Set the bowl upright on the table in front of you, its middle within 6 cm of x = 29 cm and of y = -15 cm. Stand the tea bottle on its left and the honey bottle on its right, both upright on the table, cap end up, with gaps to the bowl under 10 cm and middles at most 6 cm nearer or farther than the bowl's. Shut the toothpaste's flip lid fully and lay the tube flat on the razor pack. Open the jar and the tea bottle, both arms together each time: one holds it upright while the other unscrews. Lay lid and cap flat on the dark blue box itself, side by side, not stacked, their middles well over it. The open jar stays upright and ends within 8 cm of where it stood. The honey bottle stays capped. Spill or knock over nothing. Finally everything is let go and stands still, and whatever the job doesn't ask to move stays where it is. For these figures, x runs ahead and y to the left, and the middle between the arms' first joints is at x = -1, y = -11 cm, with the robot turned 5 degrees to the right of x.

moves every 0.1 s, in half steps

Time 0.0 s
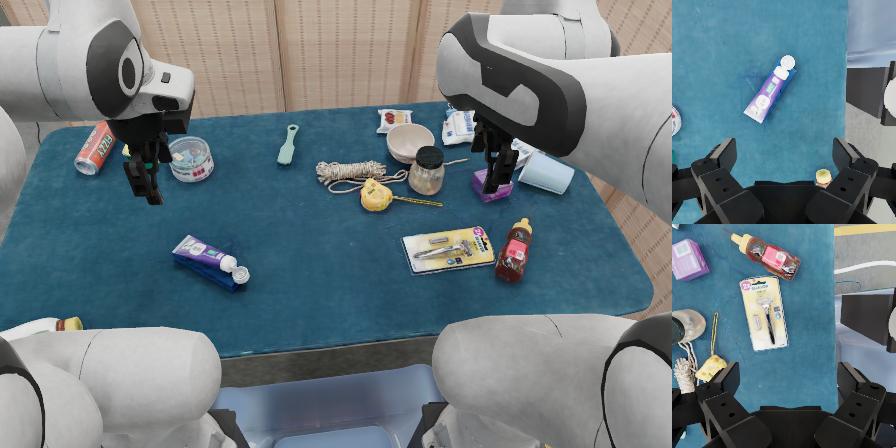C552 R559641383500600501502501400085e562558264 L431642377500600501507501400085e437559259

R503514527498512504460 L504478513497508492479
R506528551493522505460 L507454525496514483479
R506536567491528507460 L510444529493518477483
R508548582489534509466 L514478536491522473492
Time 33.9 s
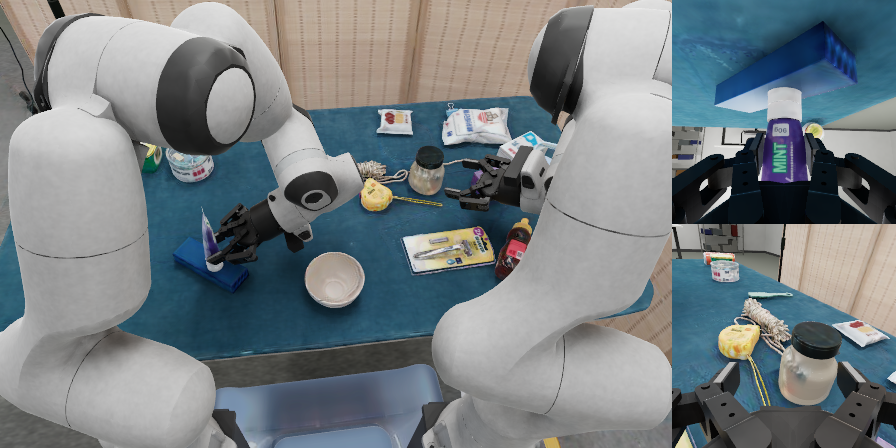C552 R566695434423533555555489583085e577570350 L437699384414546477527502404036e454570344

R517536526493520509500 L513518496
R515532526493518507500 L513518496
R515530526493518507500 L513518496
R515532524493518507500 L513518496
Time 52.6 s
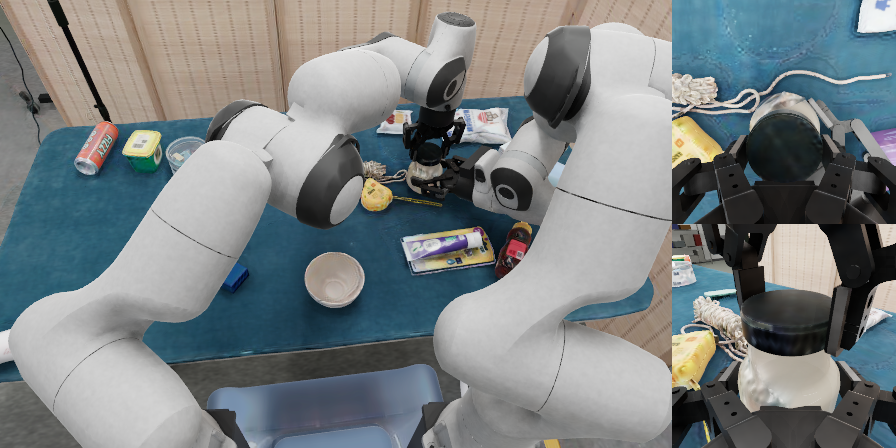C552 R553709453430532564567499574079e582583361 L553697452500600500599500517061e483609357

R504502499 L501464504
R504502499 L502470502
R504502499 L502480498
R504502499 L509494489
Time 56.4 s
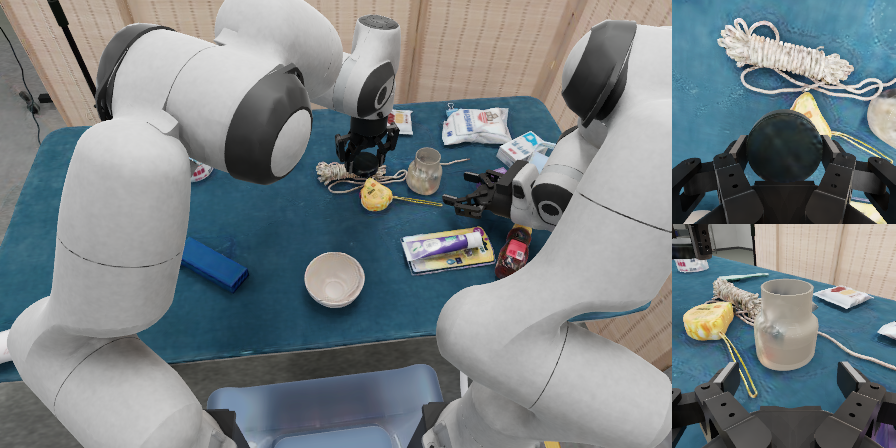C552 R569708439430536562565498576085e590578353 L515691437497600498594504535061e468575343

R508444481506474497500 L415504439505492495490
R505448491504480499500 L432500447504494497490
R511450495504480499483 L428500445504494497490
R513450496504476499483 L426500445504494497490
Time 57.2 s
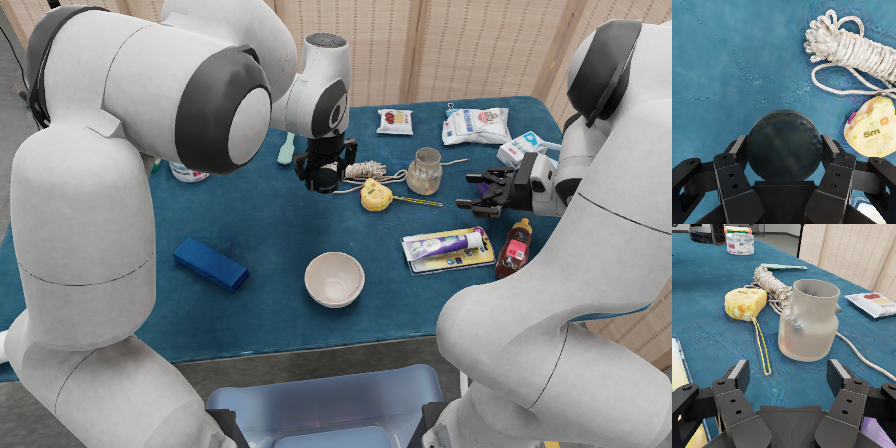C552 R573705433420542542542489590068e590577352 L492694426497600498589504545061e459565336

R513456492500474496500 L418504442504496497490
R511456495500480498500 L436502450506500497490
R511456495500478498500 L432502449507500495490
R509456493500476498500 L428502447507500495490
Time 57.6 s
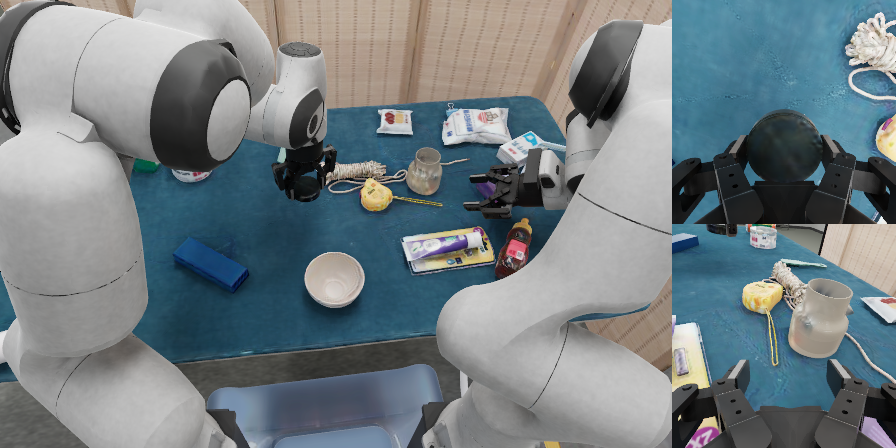C552 R576704430417545533530486595068e591577352 L482695421497600497587504550061e454562332

R509458491500472496500 L418504444506498497490
R506460497498480498500 L435502452506500497490
R506462497499478496500 L434502450506500497490
R507462493499476496500e473492507 L430502447506502497490
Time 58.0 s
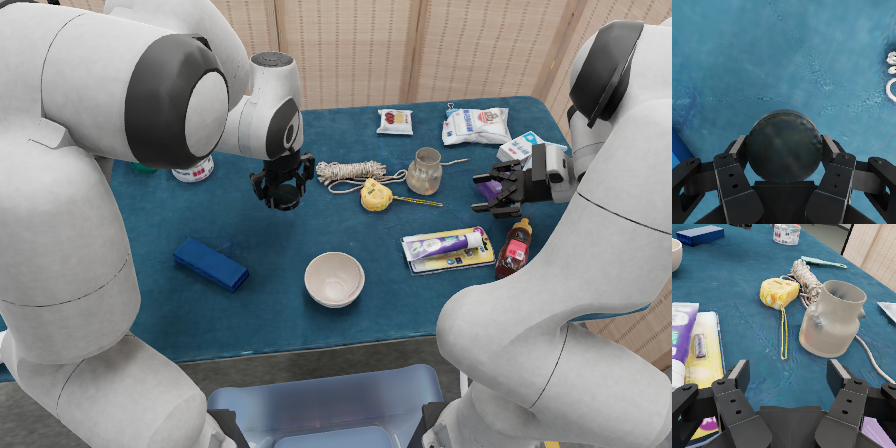C552 R578703428416549524519484597068e591577351 L472696417498600497584503554061e451560330

R509462491499472494500e473494509 L420506444506500497490
R504466497499478496500 L435504452506502497490
R504466497500478496500 L434504450506502497490
R507468493501474494500 L432502449506502499490
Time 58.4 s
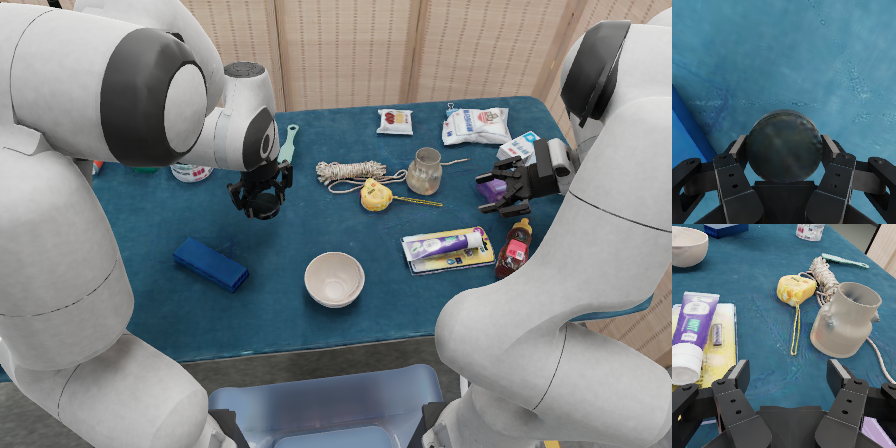C552 R580701426416553513504484599068e589577353 L460698411498600497582503558061e446558327

R512468487501470494500 L422504444506500499490
R509468493500476496500 L437502454506502499490
R507468495500476496500 L433504452506502499490
R507470491501474494500 L429506451506502499490
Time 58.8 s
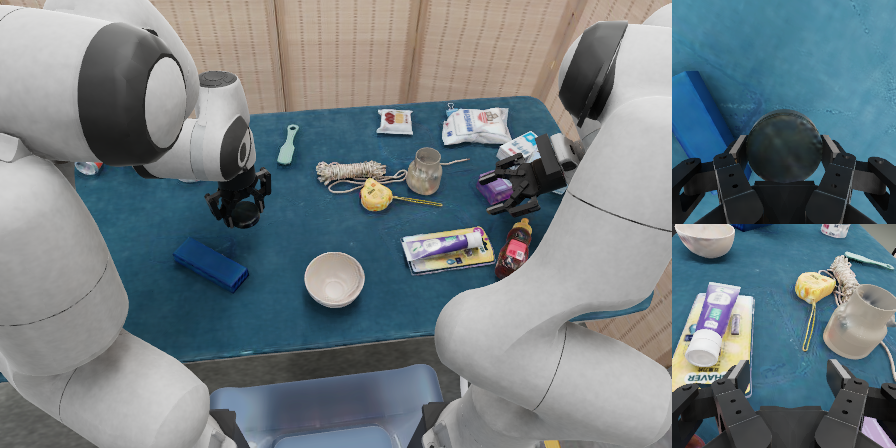C552 R583700424418557504493483598068e588577353 L451699407499600497579503561061e443556324

R509470489501470492500e472498511 L422508446508502499490
R505470493500476496500e472498511 L437506454508504501490
R507470493501476494500 L437508452508504501490
R507472491501472494500 L436510450506504501490
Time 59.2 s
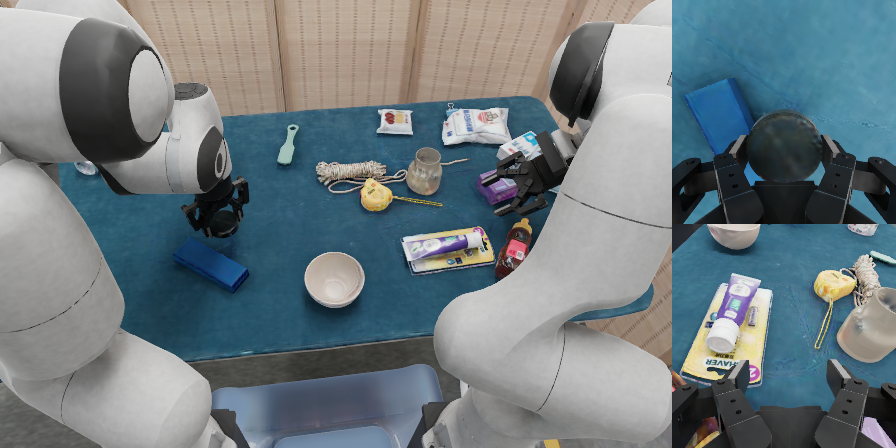C552 R585700422422562493478483596068e586577354 L439701402499600497576503565061e440555322

R512470487501470492500 L426514447506502501490
R507470491500476496500 L441512455506504501490
R512468487501472494500 L441522456506504501490
R516468482501464490500 L443532457508506501490
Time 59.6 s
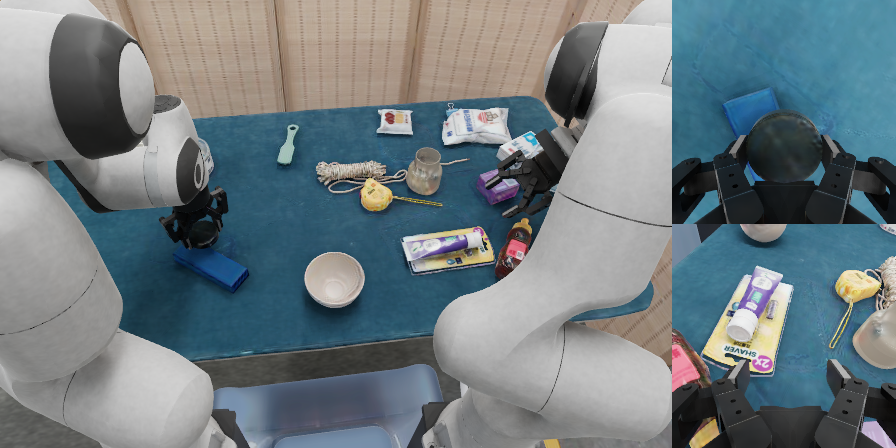C552 R588699419427566482463484592068e585577355 L428704397499600497574503568061e437555322

R512470487501470492500 L460528465506506499490
R512466485501466490500 L477536473506508499490
R514466482501462488500 L492542483506508501490
R521464476502456486500 L501536488506508503490
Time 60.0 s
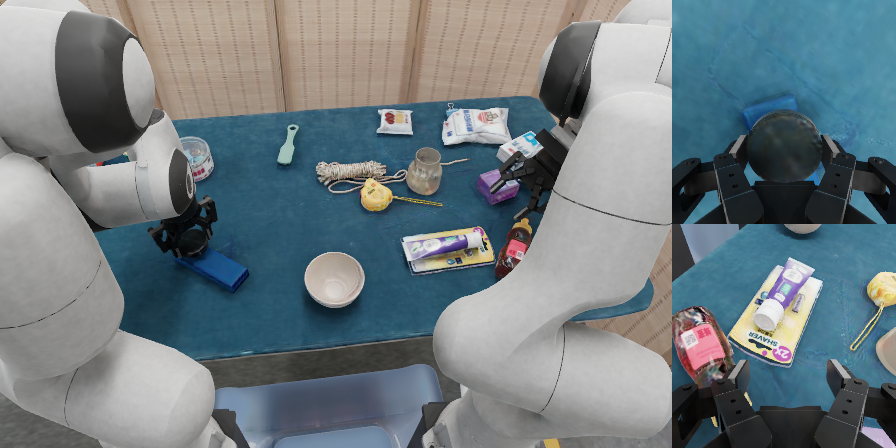C552 R591699417435571472448485584068e584577356 L424707394500600498573501568061e436556324

R523460475502454484500 L505528489504510502490
R523456473502452484500 L505518491504510502490
R522454470502452484500 L503510492504508500490
R520452470502456484500 L503506494506508501490
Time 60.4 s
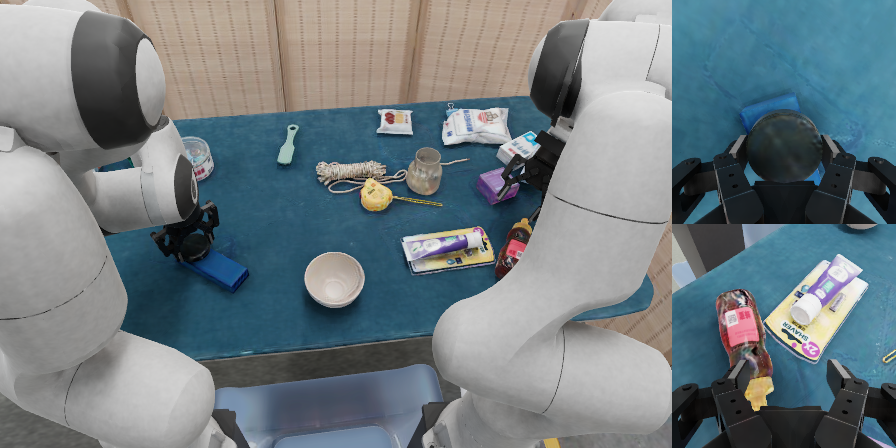C552 R597699412453577457425491566068e580576356 L424710393499600498573502568061e438557326

R517454474502462486500 L500504496506508501490
R513458477501468488500 L501506492504506500490
R504462480503480492500 L501504490
R502466480503482492500 L501502494
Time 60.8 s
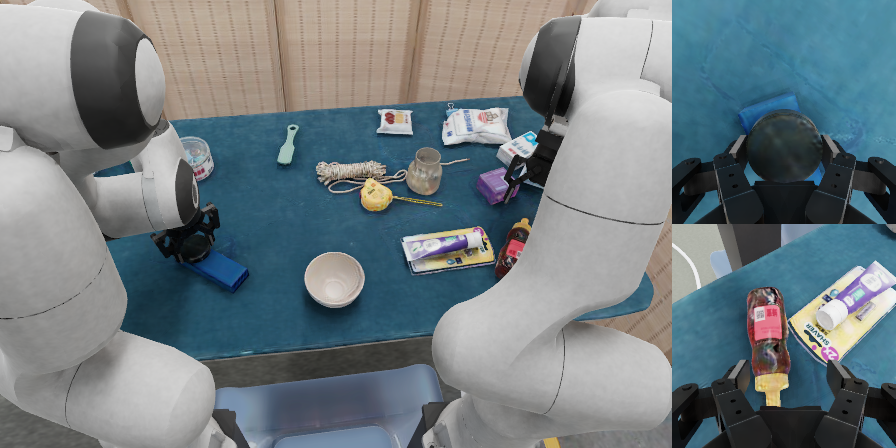C552 R600697410465580451415495552068e578575355 L424710393499600500575501566061e438557327

R503468478503482492500
R505468476503482490500
R505468476505480491500
R500468480505484491500
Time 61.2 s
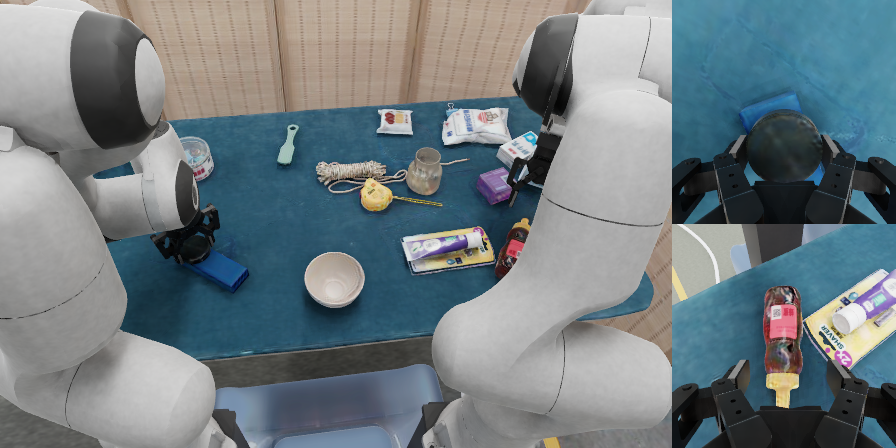C552 R602696409474581448410498543068e577574355 L424711393499600500576501565061e438557327

R494468481505492495500
R490468485
R492470487e476476479
R492472487
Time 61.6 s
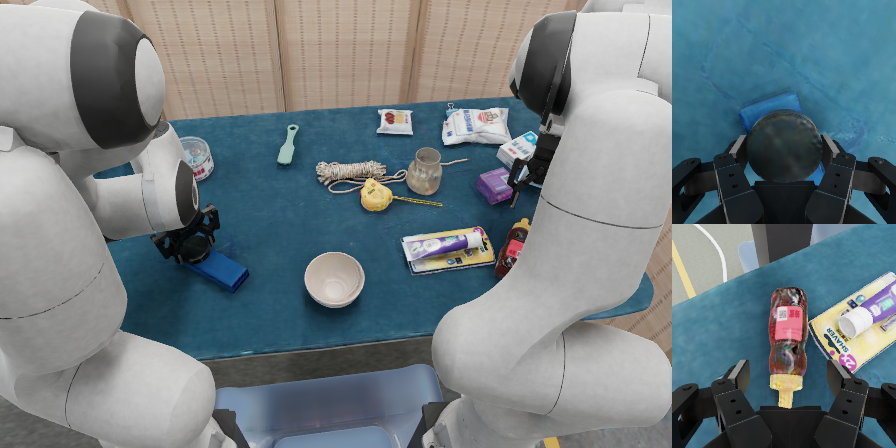C552 R603696408477582447408500540068e575573354 L424711393499600500576501566061e438557327

R489474489
R485476494
R484482496
R490490499
